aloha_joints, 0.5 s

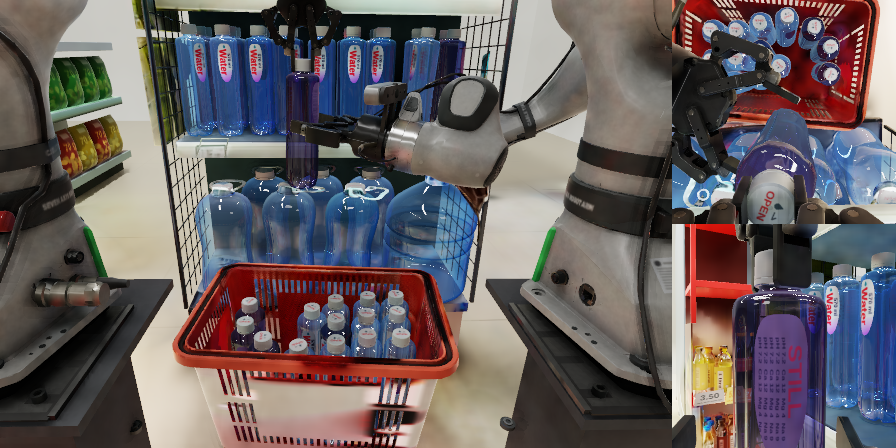R joints 115 -83 -119 -151 114 143 137, 368 37 605, 46 88 12, 88 -47 -1, 89. L joints -7 -12 -30 -134 -7 124 147, 377 36 703, 0 0 -100, 0 100 0, 31. Camera -424 -1 735, 92 -3 -39, -3 -100 1
[-0.127, -0.209, -0.517, -2.341, -0.125, 2.156, 2.561, 0.34, 2.011, -1.445, -2.070, -2.628, 1.991, 2.503, 2.384, 1.00]

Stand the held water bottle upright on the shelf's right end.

[-0.127, -0.209, -0.517, -2.341, -0.125, 2.156, 2.561, 0.00, 2.021, -1.435, -2.048, -2.615, 2.027, 2.511, 2.379, 0.52]
